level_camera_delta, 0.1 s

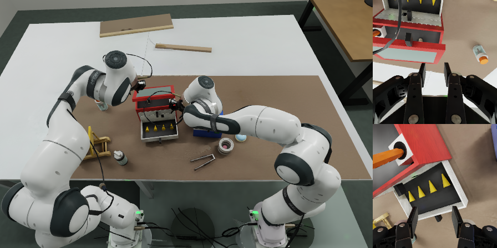R -60 932 618, -39 91 15, 84 42 -36, 52. L -260 770 644, -9 92 38, -97 1 -25, 33. Camera 1130, -1 86 51, 100 1 0

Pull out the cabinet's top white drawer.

R443508509524482480501 L498501500501500501501
